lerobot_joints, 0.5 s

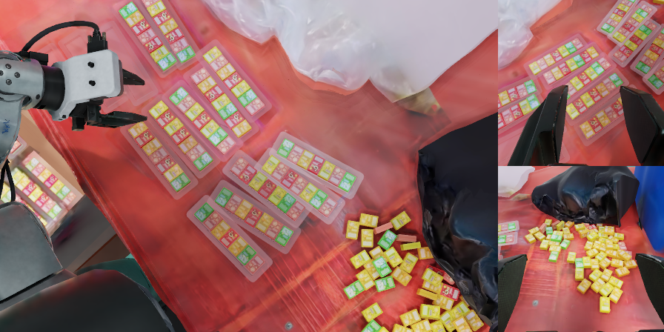R joints 46 -16 12 -47 4 1 5, 165 -139 171, 93 18 -32, 19 -98 2, 82. L joints 18 23 53 -39 0 43 -77, 160 278 161, 69 -31 -65, -44 -90 -3, 40. Camera 165 7 933, 10 17 -98, 87 -50 0
{"right_j1.pos": 45.9, "right_j2.pos": -16.0, "right_j3.pos": 11.9, "right_j4.pos": -46.7, "right_j5.pos": 3.6, "right_j6.pos": 0.6, "right_j7.pos": 5.5, "right_grip.pos": 100, "left_j1.pos": 17.9, "left_j2.pos": 23.4, "left_j3.pos": 52.5, "left_j4.pos": -38.6, "left_j5.pos": 0.3, "left_j6.pos": 43.0, "left_j7.pos": -77.0, "left_grip.pos": 49}

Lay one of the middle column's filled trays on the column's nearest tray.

{"right_j1.pos": 45.9, "right_j2.pos": -16.0, "right_j3.pos": 11.9, "right_j4.pos": -46.7, "right_j5.pos": 3.6, "right_j6.pos": 0.6, "right_j7.pos": 5.5, "right_grip.pos": 100, "left_j1.pos": 18.4, "left_j2.pos": 39.0, "left_j3.pos": 31.9, "left_j4.pos": -40.2, "left_j5.pos": 7.4, "left_j6.pos": 46.6, "left_j7.pos": -69.0, "left_grip.pos": 44}
